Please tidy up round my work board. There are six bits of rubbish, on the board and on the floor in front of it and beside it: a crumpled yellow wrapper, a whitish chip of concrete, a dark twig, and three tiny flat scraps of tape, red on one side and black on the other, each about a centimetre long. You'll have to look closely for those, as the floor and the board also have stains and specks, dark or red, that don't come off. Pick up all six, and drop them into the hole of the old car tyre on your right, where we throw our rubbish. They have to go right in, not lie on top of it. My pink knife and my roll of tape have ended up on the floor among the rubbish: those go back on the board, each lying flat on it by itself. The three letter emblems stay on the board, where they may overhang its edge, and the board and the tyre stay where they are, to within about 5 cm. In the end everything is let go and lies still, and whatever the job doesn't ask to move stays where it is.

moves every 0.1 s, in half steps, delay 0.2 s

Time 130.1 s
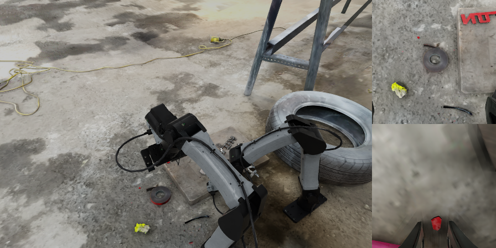C539 R546732407500600500499500600023 L479656395474586543586501551098

R504514500500500500495
R504514500500500500495
R506514501499500497494
R509514500499500497494
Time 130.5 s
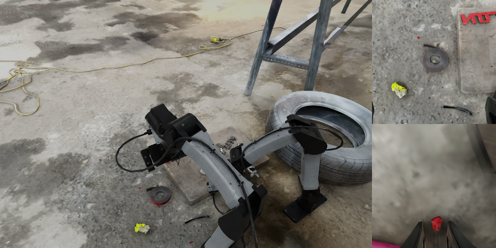C539 R545732407498600500499500600019 L479656395474586543586501551098

R509514500499500497494
R509514500499500497494
R509514500500500496495
R511514501500500496495
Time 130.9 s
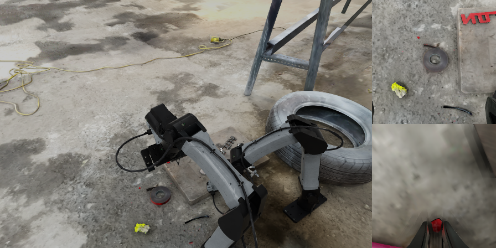C539 R545732407498600500499500600011 L479656395474586543586501551098

R511514501500500496495
R511514501500500496495
R512514500500500496495
R512514500500500496495
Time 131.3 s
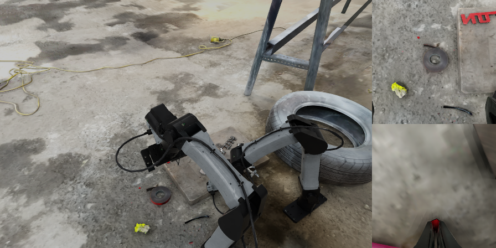C539 R545732407497600500499500600006 L479656395474586543586501551098

R507502499498500495507
R502488501
R500470500
R492454502
R477440504501500507500
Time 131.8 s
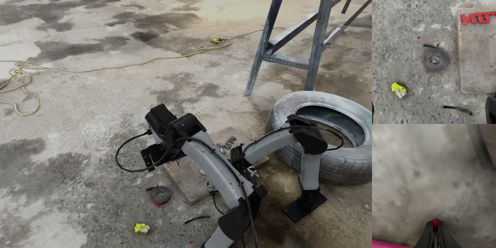C539 R548732406502600500499500600006 L479656395474586543586501551098

R470430504502500513500
R470442504501500514500
R468452505502500517500
R473462503501500514500
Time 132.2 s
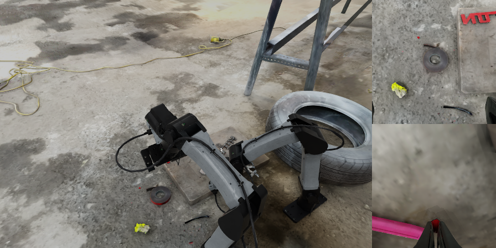C539 R548727406505600499499501600006 L479656395474586543586501551098

R476466503500500512500
R476466503500500512500
R475466504502500513500
R480472503500500512500
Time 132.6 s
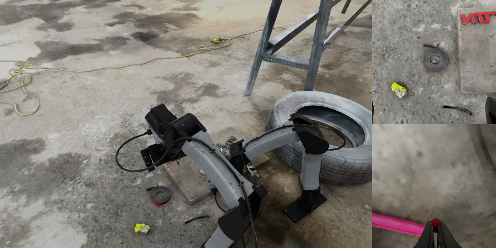C539 R547726406504600499499501600006 L479656395474586543586501551098

R489482503501500507500
R495492502
hold
hold
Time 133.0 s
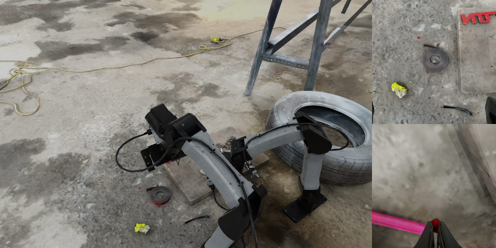C539 R545722407499600500499500600006 L479656395474586543586501551098

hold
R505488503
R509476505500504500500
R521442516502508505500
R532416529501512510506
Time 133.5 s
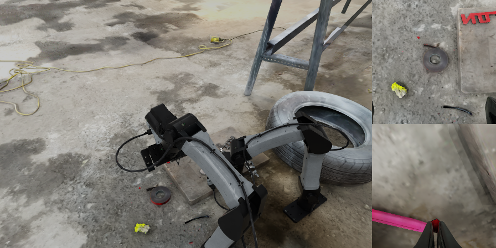C539 R546721407501600500499500600004 L479656395474586543586501551098

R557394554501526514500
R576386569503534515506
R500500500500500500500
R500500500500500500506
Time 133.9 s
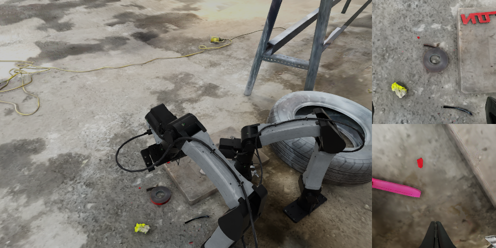C539 R557704414497600501511500599000 L479656395474586543586501551098

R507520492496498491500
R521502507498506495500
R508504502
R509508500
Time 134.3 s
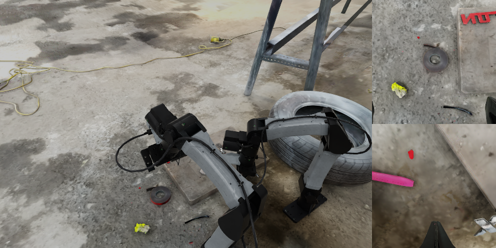C539 R556703414495600501510499599000 L479656395474586543586501551098

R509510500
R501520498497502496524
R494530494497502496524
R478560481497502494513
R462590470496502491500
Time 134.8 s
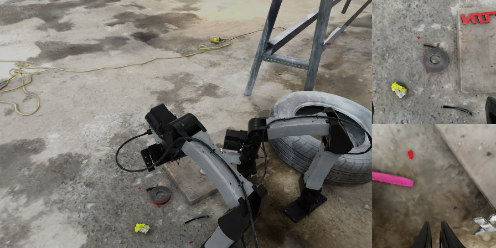C539 R555703414495600502510499599023 L479656395474586543586501551098

R460612462495502484500
R461614458495504484500
R473590467496506486500
R487570474497506489500
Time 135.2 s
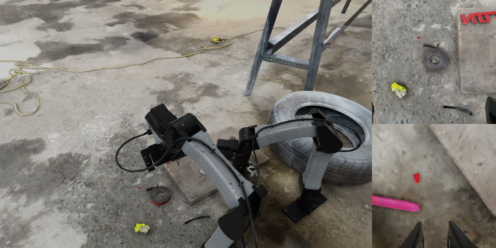C539 R546716410495600501510499599023 L479656395474586543586501551098

R498544483498504492500
R505532487497502494500
R509526489497502494500
R509526489497502494500
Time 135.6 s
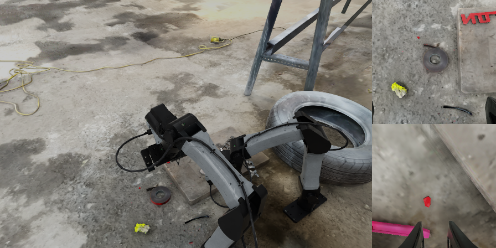C539 R543721408497600501512500599023 L479656395474586543586501551098

R510526490498500492500
R510524490498500492500
R509522491497500494500
R506514494
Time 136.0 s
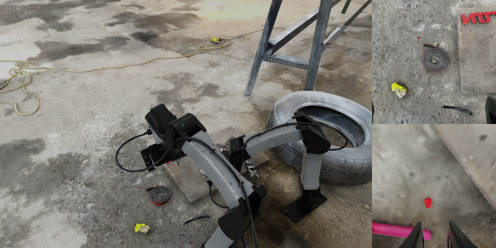C539 R544723408499600500513500599023 L479656395474586543586501551098

R503506495
hold
hold
hold
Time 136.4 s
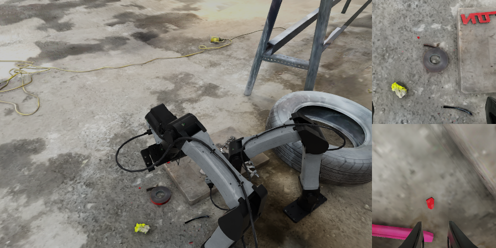C539 R544724407500600500513500599023 L479656395474586543586501551098

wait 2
R495512497502498501500
R488522493
R489534494
R494538499
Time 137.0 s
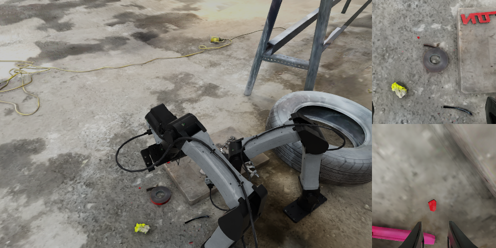C539 R542727406499600499512501599023 L479656395474586543586501551098

R503532504
R511526506
R511516506
R509512505
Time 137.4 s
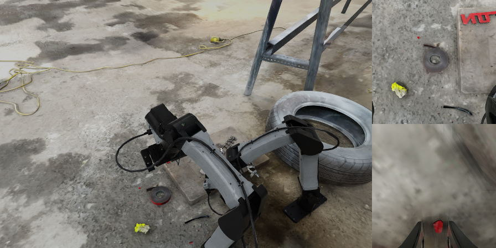C539 R543732406500600499512501599023 L479656395474586543586501551098

R509512505
R511514506
R511514506502500496495
R511514506502500496495
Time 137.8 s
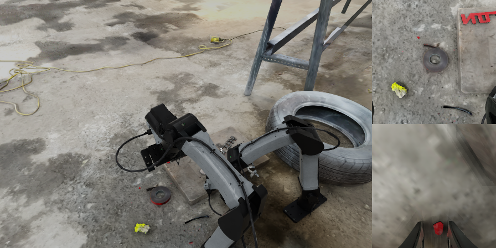C539 R543732406499600499512501599023 L479656395474586543586501551098

R510514503502500496494
R511514501499500497494
R511514501499500497494
R513514501500500496494
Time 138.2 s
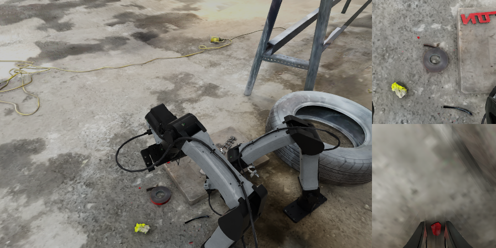C539 R542732406498600501512500599015 L479656395474586543586501551098

R513514501500500496495
R513514501498500495495
R515514502499500493495
R515514502499500493495
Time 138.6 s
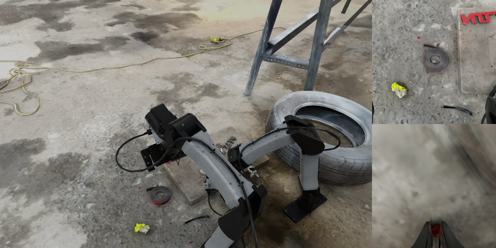C539 R542732406497600501512500599007 L479656395474586543586501551098

R513514501499500493495
R513514501499500493495
R511500501499500493507
R506488501499500493500
R504470502
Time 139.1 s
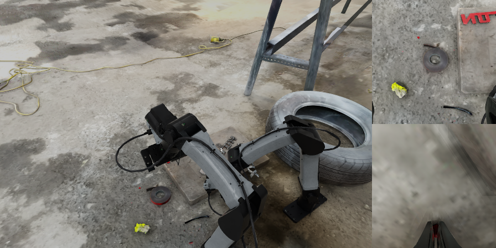C539 R542732406497600501512500599006 L479656395474586543586501551098

R496452503
R480438503501500507500
R468428505502500513500
R470436504501500514500
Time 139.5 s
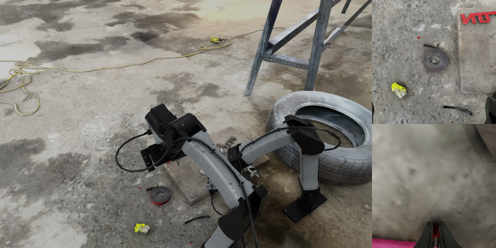C539 R546730406506600500512500599007 L479656395474586543586501551098

R468444505502500517500
R470454504500500516500
R473458503501500514500
R473458503501500514500
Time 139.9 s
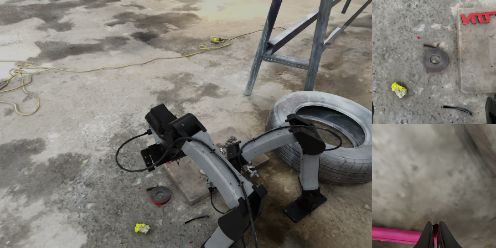C539 R546727406505600500512500599007 L479656395474586543586501551098

R472458505501500514500
R477464504502500513500
R487480502501500507500
R496492503
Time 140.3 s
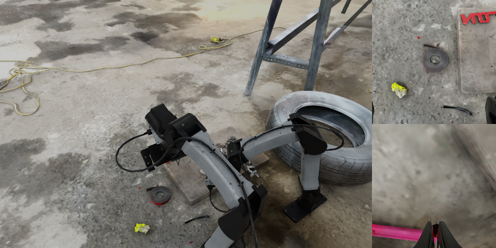C539 R543723406500600500512500599007 L479656395474586543586501551098

hold
hold
hold
hold
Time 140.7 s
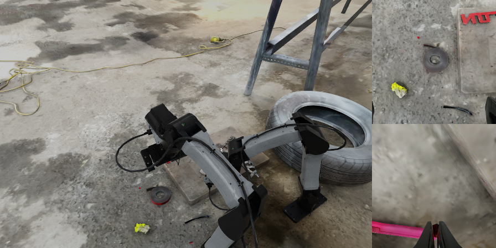C539 R542722406499600500512500599007 L479656395474586543586501551098

hold
R505490503
R509476505500502500500
R523444517502506505500
R534414530501512510500
R560390556504524514500
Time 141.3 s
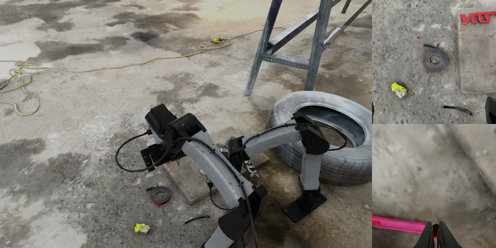C539 R546717407501600500513500599007 L479656395474586543586501551098

R579382571503532515500
R599392585505544516500
R606404589506552515500
R616420592507562513500
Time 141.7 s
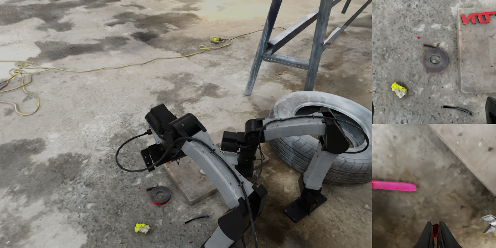C539 R559699417495600501530500595007 L479656395474586543586501551098

R621430595506568510500
R625438596509578509500
R627444597509584509500
R630452599510590508500
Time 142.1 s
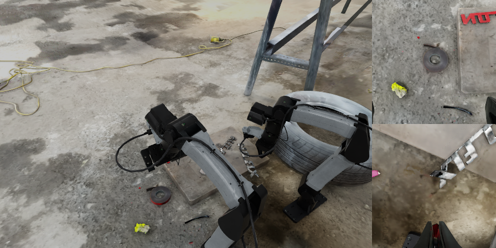C539 R584684435490599510571501571007 L479656395474586543586501551098

R635458600509592505500
R637464599508588502500
R639470600506584501500
R642482603504576500500
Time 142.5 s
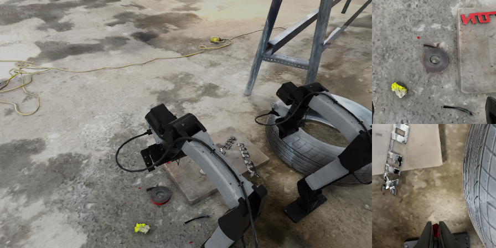C539 R608675452494597521597501522007 L479656395474586543586501551098

R643488604504568500500
R644494607507558499500
R645500610508552498500
R644514607508544498500
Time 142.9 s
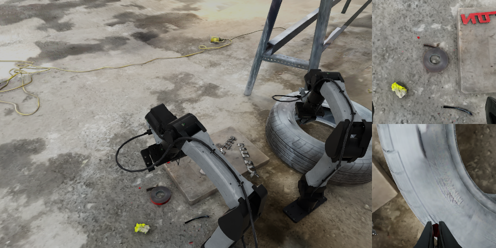C539 R630671467503597526599501484007 L479656395474586543586501551098

R645524605508538498500
R628540591505530498500
R608550578504522497500
R571550553501514498500
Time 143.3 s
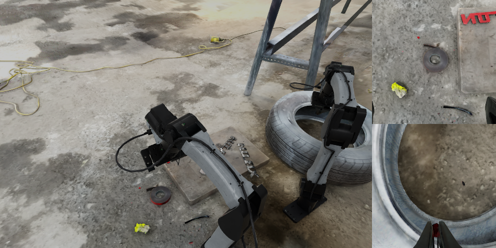C539 R656674487512594531591501460007 L479656395474586543586501551098

R550544534500508500500
R529528518500504500518
R518522510497504501518
R510522508497502501510
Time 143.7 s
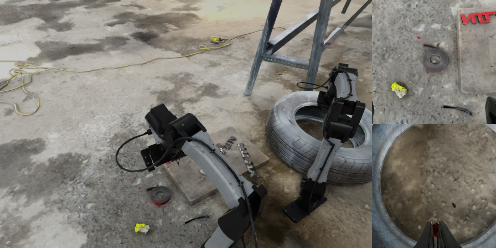C539 R663677491514594532589502455014 L479656395474586543586501551098

R509522509
R510522508
R508522507
R507522504
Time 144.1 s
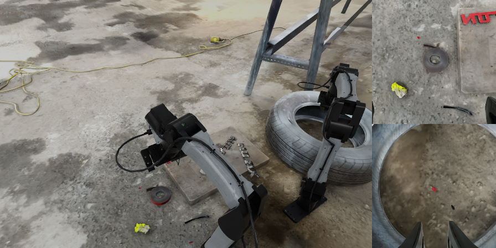C539 R663678492514593532589502455023 L479656395474586543586501551098

R504518500
R504512497
R500510496
R500508496
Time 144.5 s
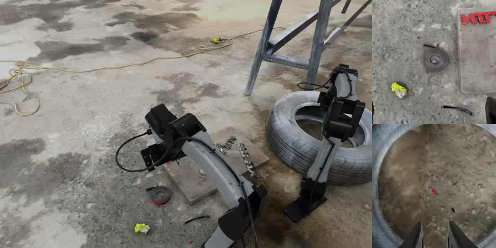C539 R664679493514594532589502455023 L479656395474586543586501551098

R499506497
hold
hold
R490492497497500501524
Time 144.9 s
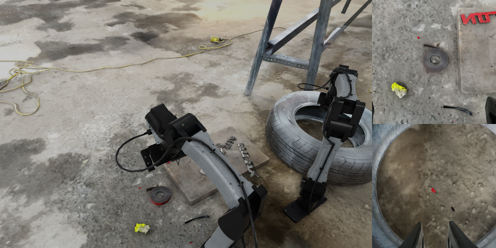C539 R664680492514594531589502455023 L479656395474586543586501551098

R482482492497498501524
R446466482498496504511
R420446476500494504500
R374436463502486505500
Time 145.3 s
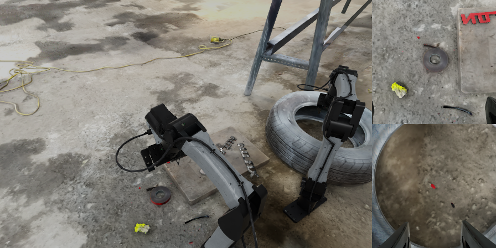C539 R660681489511596525590502456046 L479656395474586543586501551098

R349426451507482504500
R332436439509476505500
R328464430501474507500
R330490427493470508500
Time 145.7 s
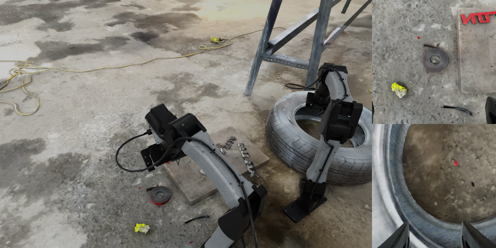C539 R635674482504597525595504470046 L479656395474586543586501551098

R332504428492468507500
R336510425492464507500
R337512423491462504500
R339516423491462504500
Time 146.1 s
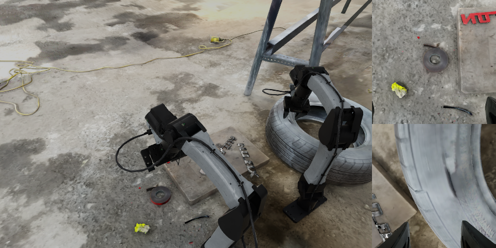C539 R605676472495598519600506494046 L479656395474586543586501551098

R341522424490462501500
R344530427489466499500
R343540433489468499500
R342548438490474497500
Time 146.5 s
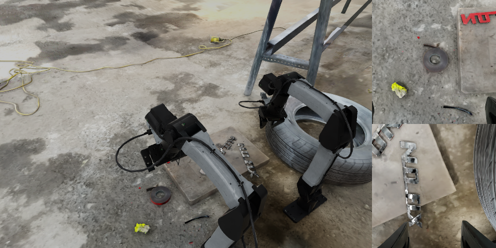C539 R580680461491599512598506518046 L479656395474586543586501551098

R342544438492478498500
R340542441495484497500
R338542445496488500500
R342552447498492499500
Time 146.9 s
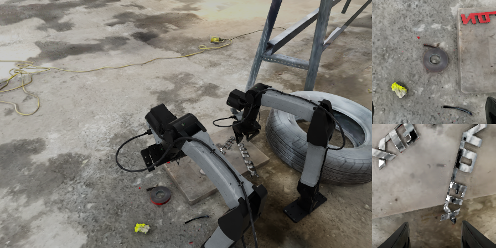C539 R554692450496600503593503536046 L479656395474586543586501551098

R345562446498496499500
R369562452498500499500
R389560461500504500500
R424540476501508503500
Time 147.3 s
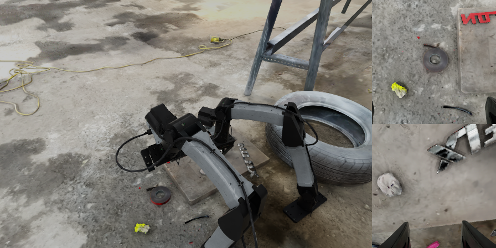C539 R528707440502600499590499543046 L479656395474586543586501551098

R444524485502508505500
R466500491502506505500
R473488494502504508500
R478482495502500508500
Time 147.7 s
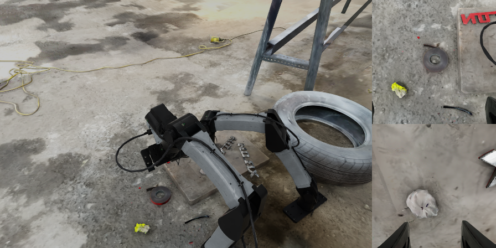C539 R522714438503600499592498540046 L479656395474586543586501551098

R481484494503500506500
R481482494503500506500
R481484494503500506500
R485488494
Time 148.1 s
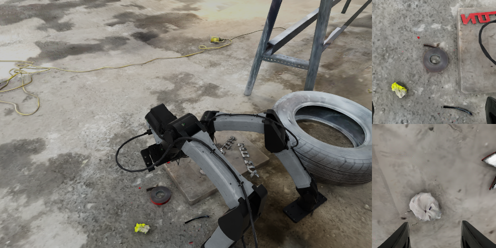C539 R521714438502600499592498539046 L479656395474586543586501551098

R493494496
R498496499
hold
hold
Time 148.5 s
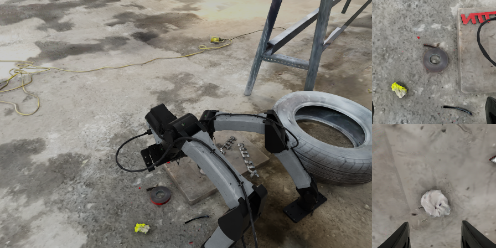C539 R519712437500600500592500539046 L479656395474586543586501551098

hold
R499516502
R498532504
R499548502
R513562498497498494500
R519564495496498491500
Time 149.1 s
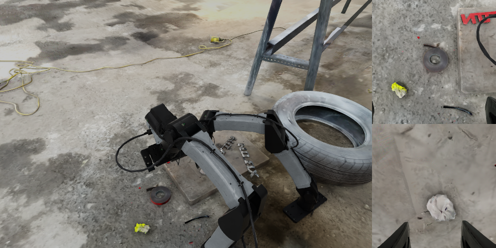C539 R516713438496600501592503539046 L479656395474586543586501551098

R519558495496498491500
R519544495497498494500
R519536495497498494500
R518526496497498494495
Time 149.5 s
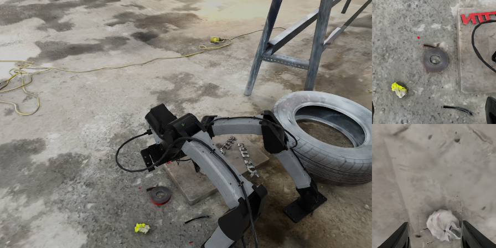C539 R517721438497600501592502539046 L479656395474586543586501551098

R515518497498500495495
R515516497498500495494
R515516497498498495494
R515516497498498495494
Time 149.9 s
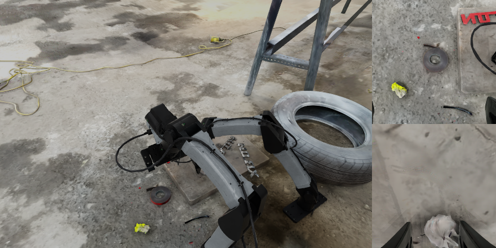C539 R517722438498600501592502539041 L479656395474586543586501551098

R515516497498498495494
R511512497497500496494
R505508498498500499494
R505506498498500499494
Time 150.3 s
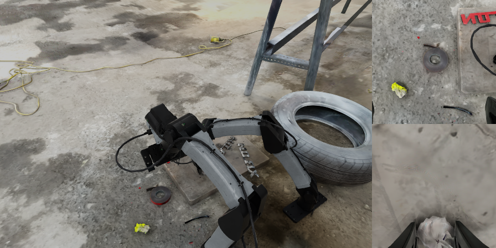C539 R518723438499600501592500539033 L479656395474586543586501551098

R504506497498500499494
R504506497498500499495
R504506497498500499495
R501496498498498499507
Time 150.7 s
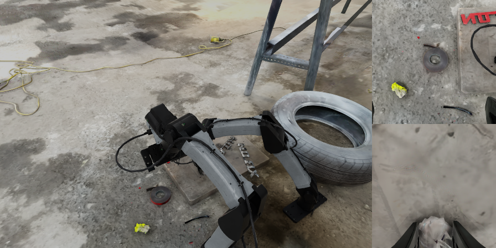C539 R519723438500600501592500539031 L479656395474586543586501551098

R501486498
R501466498
R497446501
R486430504
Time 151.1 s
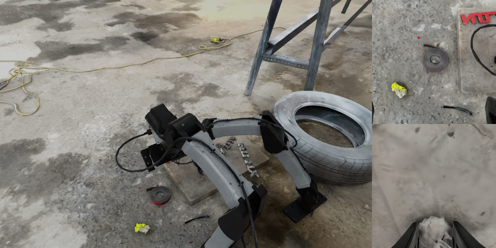C539 R520723437502600500592498539031 L479656395474586543586501551098

R483426506501500507500
R485448506501500507500
R486470504501500507500
R492484502
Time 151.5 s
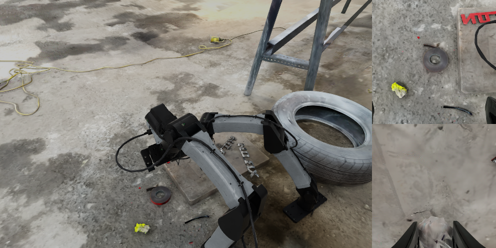C539 R519714437501600500592499539031 L479656395474586543586501551098

R494484503
R494484503
R494484503
R494484503
R496490503
R499494502
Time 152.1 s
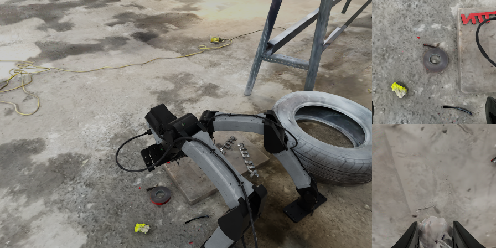C539 R518712437500600500592500539031 L479656395474586543586501551098

R499496502
hold
hold
hold
